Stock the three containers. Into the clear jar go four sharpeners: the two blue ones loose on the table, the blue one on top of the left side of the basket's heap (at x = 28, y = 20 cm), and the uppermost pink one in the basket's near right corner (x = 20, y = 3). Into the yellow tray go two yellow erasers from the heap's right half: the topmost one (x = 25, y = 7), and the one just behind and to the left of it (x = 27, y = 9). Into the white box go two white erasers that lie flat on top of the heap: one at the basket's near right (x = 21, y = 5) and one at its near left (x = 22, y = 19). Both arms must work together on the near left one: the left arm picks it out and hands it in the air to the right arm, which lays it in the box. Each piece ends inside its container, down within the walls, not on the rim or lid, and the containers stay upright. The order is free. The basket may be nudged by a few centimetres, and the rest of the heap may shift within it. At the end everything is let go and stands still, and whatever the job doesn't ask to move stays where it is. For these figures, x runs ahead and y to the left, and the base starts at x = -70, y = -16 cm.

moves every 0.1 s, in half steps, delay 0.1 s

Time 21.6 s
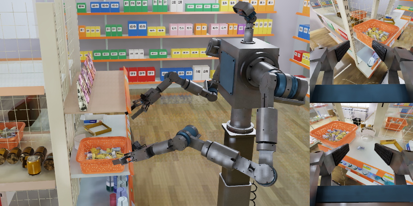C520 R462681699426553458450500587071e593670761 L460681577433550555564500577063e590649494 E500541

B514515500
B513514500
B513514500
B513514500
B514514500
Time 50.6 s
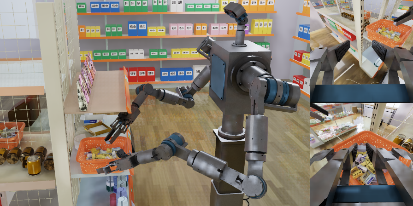C520 R440685634444553437425499566025e553667727 L446681561433550555564500577063e577649478 E500541

R444504603496518504500
R442502607496518504500
R444502607498518500500
R444504603500518500500
R447508595500516500500
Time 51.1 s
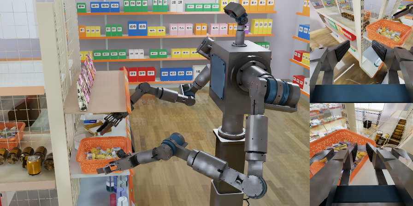C520 R426686662433551446437500578025e555667736 L446681561433550555564500577063e577649478 E500541

R449514596500516500500
R449516596500516500500
R453516576500514500500
R459516556500512500500
R459524528500508500500
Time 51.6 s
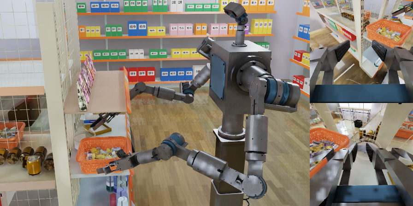C520 R413690683427551455448501585025e552665740 L446681561433550555564500577063e577649478 E500541

R457534508
R453542488
R452548473500500498500
R462538474502500496500
R472528481503500494500
